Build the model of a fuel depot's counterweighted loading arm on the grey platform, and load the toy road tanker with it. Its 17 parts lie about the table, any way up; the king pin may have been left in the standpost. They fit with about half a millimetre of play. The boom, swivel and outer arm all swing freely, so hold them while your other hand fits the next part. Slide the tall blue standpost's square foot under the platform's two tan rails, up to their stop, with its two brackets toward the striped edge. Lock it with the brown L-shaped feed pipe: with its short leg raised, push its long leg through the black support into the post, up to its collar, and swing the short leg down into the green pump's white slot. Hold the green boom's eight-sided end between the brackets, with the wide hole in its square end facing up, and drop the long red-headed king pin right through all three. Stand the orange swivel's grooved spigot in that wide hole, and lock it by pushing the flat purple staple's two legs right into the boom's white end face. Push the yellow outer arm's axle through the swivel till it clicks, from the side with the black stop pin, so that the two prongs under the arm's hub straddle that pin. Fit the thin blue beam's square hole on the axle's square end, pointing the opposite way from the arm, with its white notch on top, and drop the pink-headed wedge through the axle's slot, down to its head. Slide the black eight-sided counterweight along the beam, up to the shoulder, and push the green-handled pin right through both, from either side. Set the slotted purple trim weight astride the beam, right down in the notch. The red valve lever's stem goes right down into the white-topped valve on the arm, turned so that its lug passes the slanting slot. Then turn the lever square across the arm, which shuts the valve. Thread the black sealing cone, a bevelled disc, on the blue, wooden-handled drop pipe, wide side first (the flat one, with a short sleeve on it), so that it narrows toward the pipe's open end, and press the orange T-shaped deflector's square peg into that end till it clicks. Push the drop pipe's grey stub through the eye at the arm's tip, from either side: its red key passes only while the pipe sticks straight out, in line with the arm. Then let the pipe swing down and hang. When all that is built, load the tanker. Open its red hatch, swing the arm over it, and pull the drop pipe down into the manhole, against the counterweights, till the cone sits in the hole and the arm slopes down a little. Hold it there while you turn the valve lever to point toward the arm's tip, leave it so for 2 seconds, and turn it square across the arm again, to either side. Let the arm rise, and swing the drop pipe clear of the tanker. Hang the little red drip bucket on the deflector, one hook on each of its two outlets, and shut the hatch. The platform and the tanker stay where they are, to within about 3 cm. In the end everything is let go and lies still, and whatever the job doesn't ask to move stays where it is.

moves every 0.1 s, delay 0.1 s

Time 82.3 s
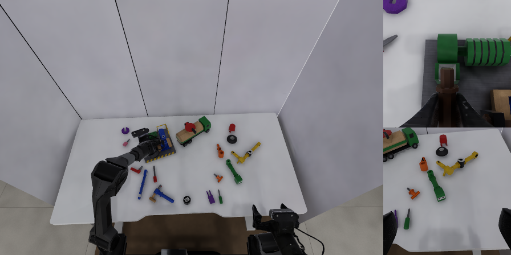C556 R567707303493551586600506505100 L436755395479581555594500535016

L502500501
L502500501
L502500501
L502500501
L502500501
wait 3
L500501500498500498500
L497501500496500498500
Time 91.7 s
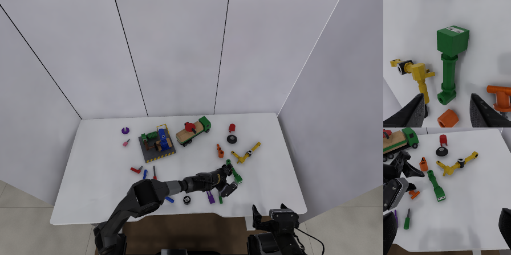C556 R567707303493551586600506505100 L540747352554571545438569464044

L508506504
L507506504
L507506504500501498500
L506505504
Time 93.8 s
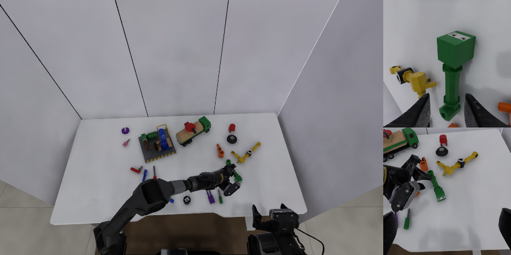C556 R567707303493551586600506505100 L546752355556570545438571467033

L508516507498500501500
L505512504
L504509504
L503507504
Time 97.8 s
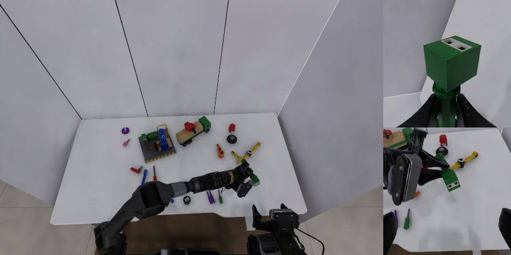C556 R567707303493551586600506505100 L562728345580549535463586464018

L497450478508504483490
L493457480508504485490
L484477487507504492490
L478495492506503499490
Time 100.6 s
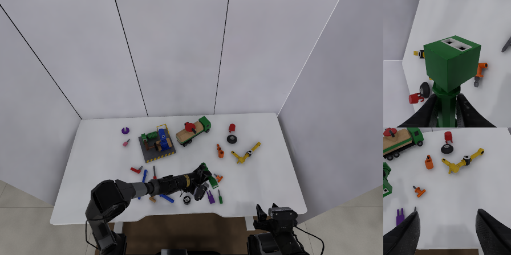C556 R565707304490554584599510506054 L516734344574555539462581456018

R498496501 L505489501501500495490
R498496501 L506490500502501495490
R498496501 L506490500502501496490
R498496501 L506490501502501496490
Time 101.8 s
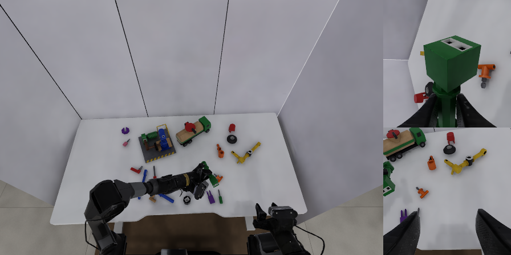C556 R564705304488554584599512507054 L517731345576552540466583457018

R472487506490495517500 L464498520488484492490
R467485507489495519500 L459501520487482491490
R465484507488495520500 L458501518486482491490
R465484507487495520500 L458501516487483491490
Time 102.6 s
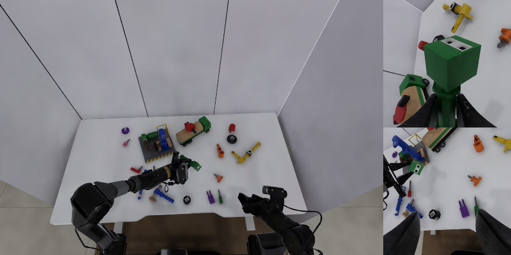C556 R543695311456561566583555505054 L491727358567548557507571430018

R464487506483496517500 L471492506493484485490
R464487507483498517500 L479485505496485483490
R468486512483501516500 L486477503499487481490
R470486513483502515500 L489473501501488481490
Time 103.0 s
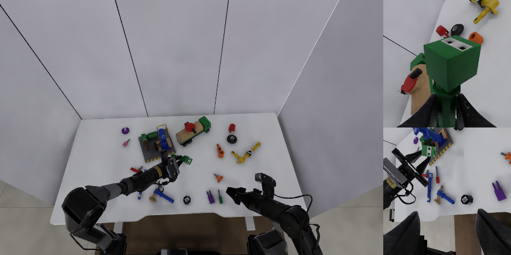C556 R532690313441562552571571496054 L484722361564539566532564430018

R467486512482500516500 L488473500501488482490
R467487511482500516500 L486475500502488483490
R466488512482500516500 L488479498502490485490
R466488512482500516500 L489481497502492488490
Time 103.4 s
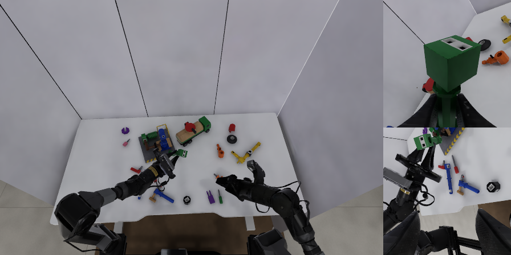C556 R522687318432560542559579482054 L480713362561526575552558437018

R466488513481501515500 L490484495502494490490
R467488513481501515500 L491485495502494491490
R467490513480501514500 L491486494503494491490
R467491514480501514500 L490486494503494491490
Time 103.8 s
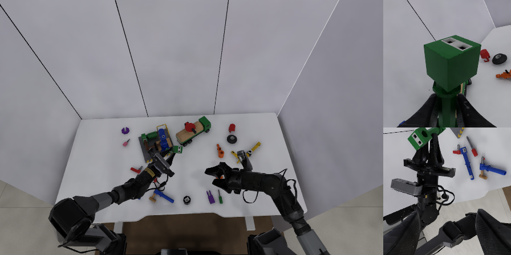C556 R512683324423555531544582464054 L476706362557516580565552444018

R467492514480501513500 L489483484504495489490
R467493515479502513500 L490480474506496488490
R467495515479502513500 L487481467506497487490
R467495515479502513500 L483484465506498487490
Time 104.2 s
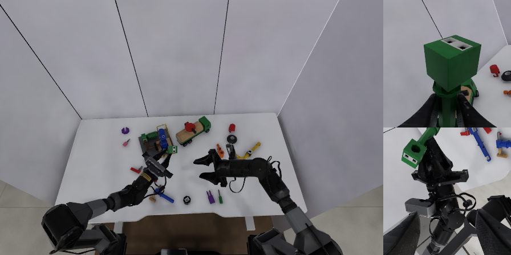C556 R501682330416550521531576443054 L473699357554503584575544451018

R467497515479502512500 L487492476504499492490
R469498515479502511500 L493499488502500496490
R478498508485501508500 L499502495
R481499506487501507500 L501504497
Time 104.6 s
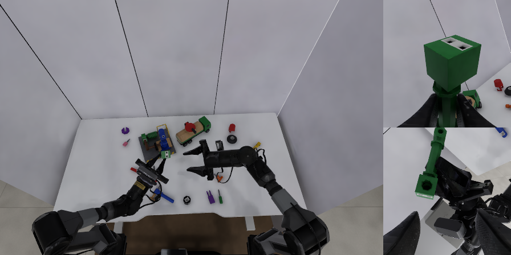C556 R491682337411543514519565426054 L468695350551494586580539455018

R483499505489501506500 L502505497
R483499506489501506500 L502505497
R485499504491500505500 L502504497
R488499502492500504500 L502503498
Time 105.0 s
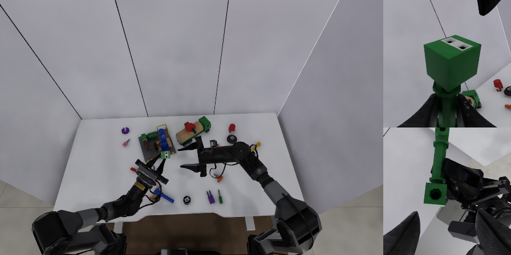C556 R486683341409539512513556418054 L468695350552494585580538454018

R490499501493499504500 L501502499
R491499500494499503500
R491498500494499503500
R491498499494499503500
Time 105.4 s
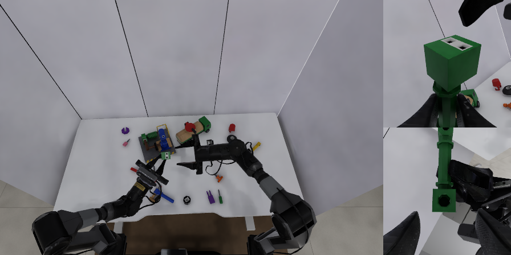C556 R482684344408537510510550414054 L469696350552494585580539454018

R492498498495499503500
R494498496497499503500
R497497495
R498497495
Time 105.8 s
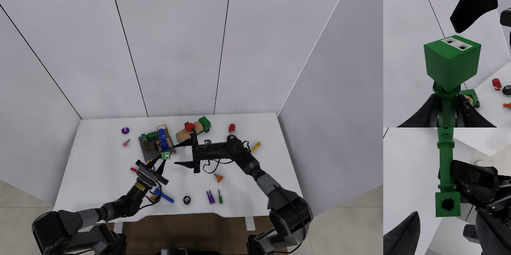C556 R481684345407535510508546412054 L469696350552494585580539454018

R499498494
R499499494
R499499495
R500499496
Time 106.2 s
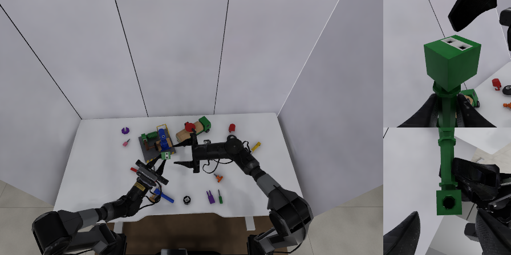C556 R480684344407534510508547412054 L469696350552494585580539454018

R500500497
R500500498
R500500498
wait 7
R492503500
R486506501500501499500
R482508503
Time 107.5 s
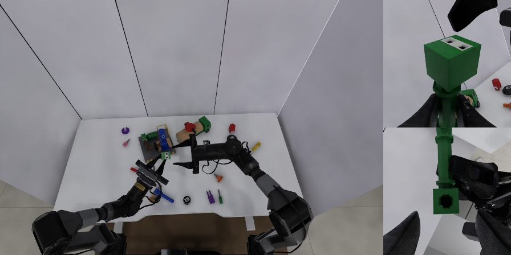C556 R478684342406534507510547412054 L469696350552494585580539454018

R487508507
R488506509
R489504509
R488503509
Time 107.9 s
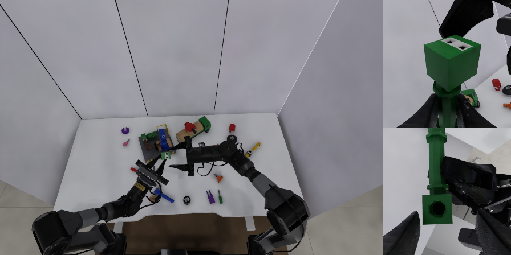C556 R474686342407535507510546412054 L469696350552494585580539454018

R489503509
R492502508
R492502508
R491502508
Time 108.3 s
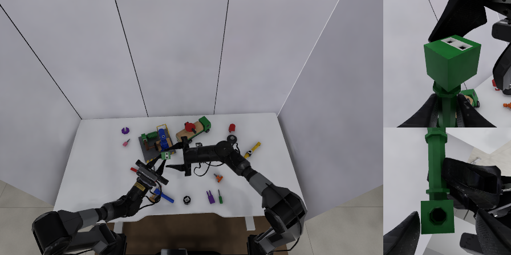C556 R472687342407535508510546412054 L469696350552494585580539454018

R491503508
R493502507
R496501507
R497500507501502500460
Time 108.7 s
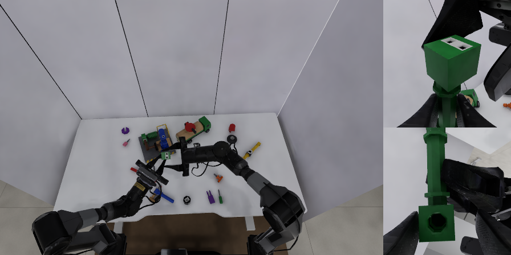C556 R470688342407535508510546412054 L469696350552494585580539454018

R498500507501502500460
R498501506500501500461
R498503503500500500473
R498502503500500500473
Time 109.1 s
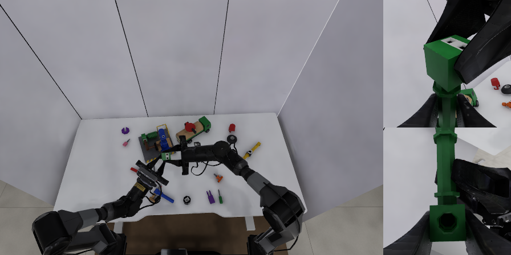C556 R470687344407535510508547412028 L469696349553494585579539453018

R498502502500500500473
R499502502
R499502502
hold
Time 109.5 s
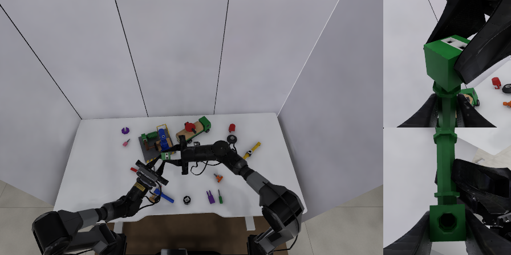C556 R470687344407535510508547412028 L468696349552495585580539454018

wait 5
L500500500
L499501501500500500490
L499501501500500500516
L500500500500500500516
L500500500500500500512
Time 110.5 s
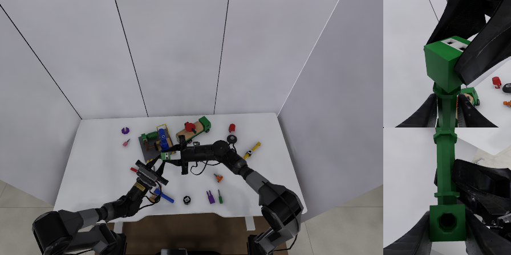C556 R470688345407535509508546412028 L468696350552495585580539454026

R502496499 L499502499
R502495499 L499503499
R502495499 L499503499
R502495499 L499503499
R502495499 L499503499
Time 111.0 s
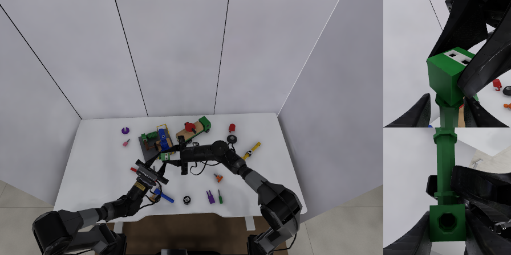C556 R469689345407535509509546412028 L468696350552494585580538454032

R501497499 L499503499
R501498500 L499503499
hold
hold
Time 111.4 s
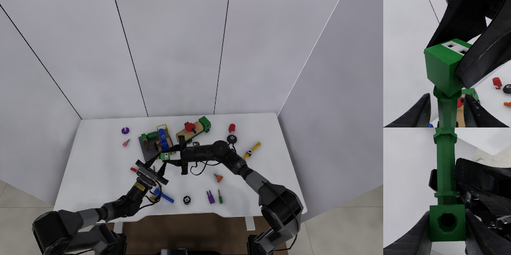C556 R469688344407535509508546412028 L468697350552495585580539454032

hold
hold
L496501494
L493501488
L492501487
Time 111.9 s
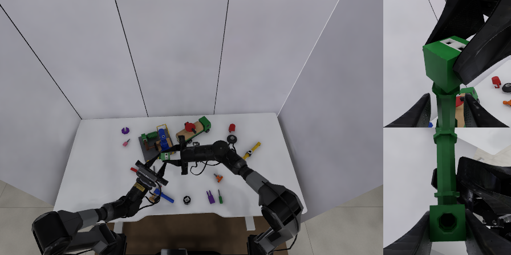C556 R470688344407535509508546412028 L468697349552495585579539453032

L491500488
L492500490
L493499491
L494499492
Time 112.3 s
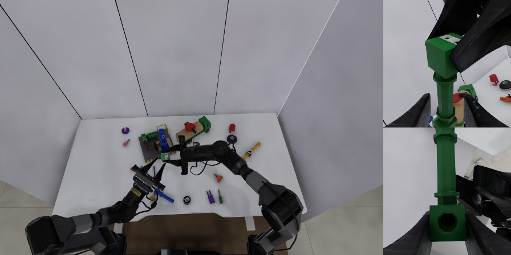C556 R470688344407535509508546412028 L465698344553495585579540453032

L494499493
L494499493
L495499494
L497498496
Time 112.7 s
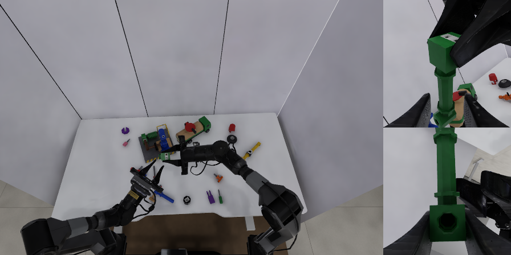C556 R470688344407535509508546412028 L464698342553495585579540453032

L498498499
L498498500
L498498500
L499498500
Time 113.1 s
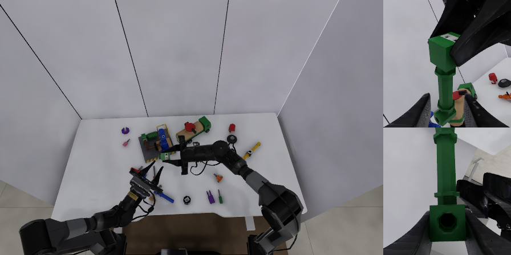C556 R470688344407535509508546412028 L463697341553495585579540453032

L499499500
hold
hold
R501503501503498498490 L502504494497503499510
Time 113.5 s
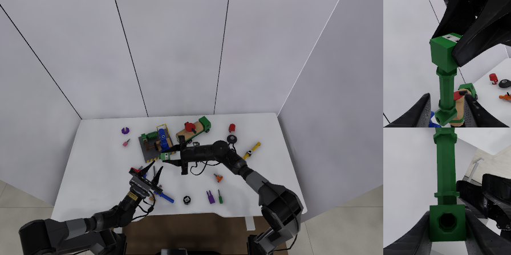C556 R470688344407535509508546412028 L463697341552495585579539454032

R502505501506496496490 L504508488494506497510
R503507503510493493490 L508515483489510495506
R504508504513490491490 L512522481484512494500
R504511504514488489490 L515526480481513494500
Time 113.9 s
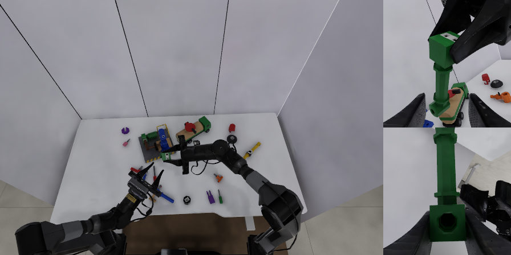C556 R470688345408538509514552416028 L463699338556498583579533448042

R504514504515487488490 L516528479479514495500
R505516505515486487490 L515531478477513496500
R505516505516486487490 L514533478476512497500
R505517505516486487490 L511534480475509499500
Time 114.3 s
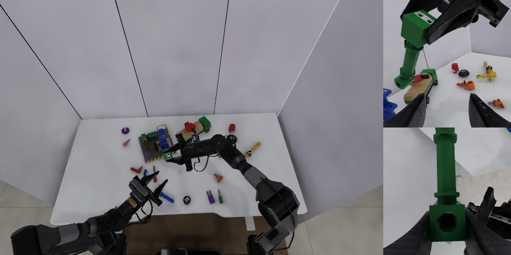C556 R472691346413549504531562428028 L468707331567511573572514432042

R505517504516486487490 L509534481475508500500
R505518505516486487490 L506535483475505502500
R505518505516486487490 L504535484474504503500
R505519505516486487490 L501535486474501504500
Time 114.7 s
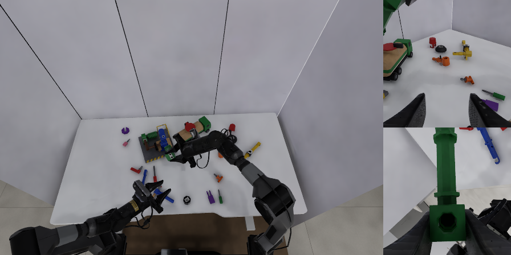C556 R475695349421561503551568448028 L470719325572532561566492426042

R505520504516486487490 L499534488474499505500
R504520504517485487490 L498532492476496507500
R504521505517486487490 L496532495476494508500
R504521506517486487490 L494531498477492510500
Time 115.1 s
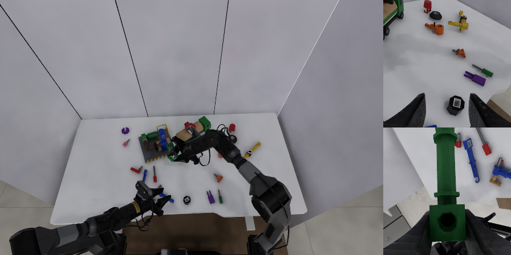C556 R477700350428570503565568466028 L470727321570548553568478430042

R504522506516486487490 L492530501477490510500
R504523506516486487490 L490528504478488511500
R505524506517486487490 L488527507479489510500
R503518504512490490490 L491519505486493507500
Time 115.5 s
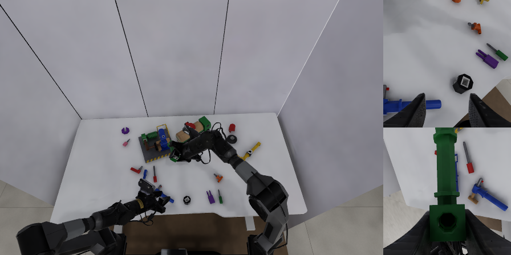C556 R479706352439579507579561490028 L466737322557569545579470446042

R501512503507494494490 L495511502492496504500
R499509502502497497490 L499505500496499502500
R498507502 L500504500497500502500
R498507502 L500503500
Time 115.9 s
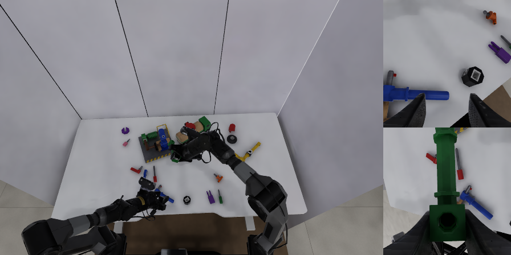C556 R480708352442581509581558497028 L465739322554573543581469450042

R498506501 L499503501
R498504501 L499502501
R499502501 L500502500
hold
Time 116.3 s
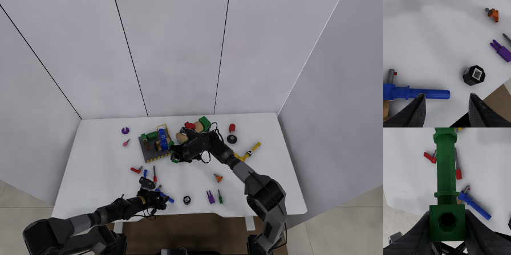C556 R479709352443582508582557498028 L465740323552574542582470451042

hold
hold
hold
R500503502503499499490 L501496499499499499500
R501507503506497497490 L501493498498497499500
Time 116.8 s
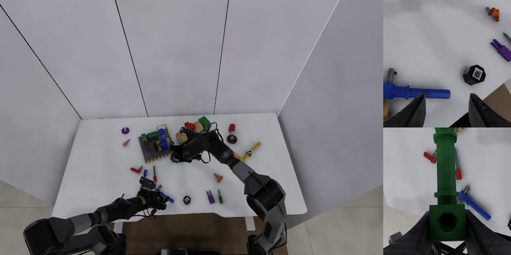C556 R479709352443582508582557499028 L465740323552575541582470451042

R503513504509494494490 L500494497493494500500
R505519503511492491490 L499497497489491501500
R507525504512491489490 L494502501488488505500
R507527504513490488490 L490507504488486508500
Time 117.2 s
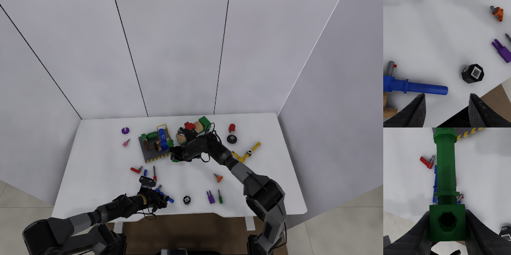C556 R480712354447584513585552510028 L465739322549579538585466460042

R507528505514489488490 L486512509489485512500
R507528505515489488490 L484514514491485514500
R508527505515489488490 L482515519494484515500
R508527505515489488490 L481515522496483515500
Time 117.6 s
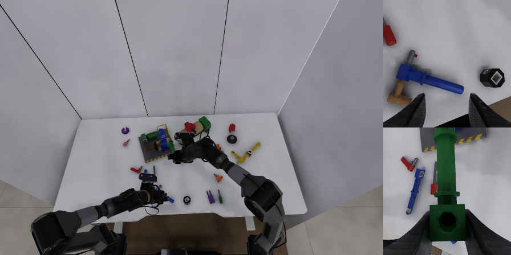C556 R482720356457587522588536530028 L461743326529589535595476481042

R508526506515489488490 L481515526499482515500
R507526506515489488490 L481514528501483515500
R506519504510492491490 L485509520501488511500
R505516503509493492490 L487508519502490509500
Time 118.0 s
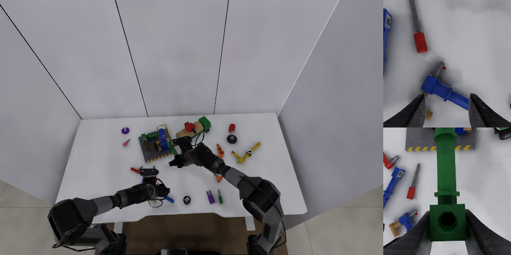C556 R484727358464588531587521544028 L457747333511592537599490498042

R504514503508494493490 L488507518503491508500
R503515503508494494490 L489507519503491508500
R503514503506496495490 L490505516503492508500
R502512504504497496490 L491504513503493506500
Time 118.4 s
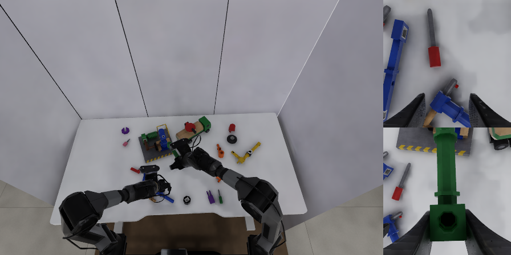C556 R484730360467587536585510552028 L455750339500592539600497507042

R501510504503497496490 L492503511503495505500
R500509504503498497490 L493502510503496504500
R499507504503497497490 L494502510503496504500
R499506505504497497490 L494502510503496504500
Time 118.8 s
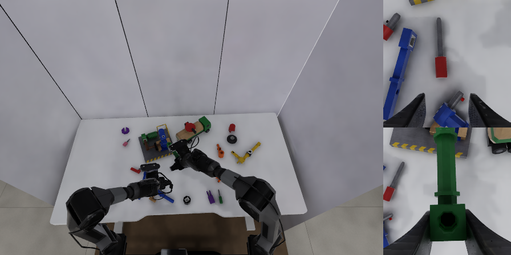C556 R484733362469587539583504556028 L453751342493591541599502513042

R499505505504498497490 L494502510503496504500
R499503504503499498490 L494501507503497504500
R499501502 L495500505502498503500
L496499503
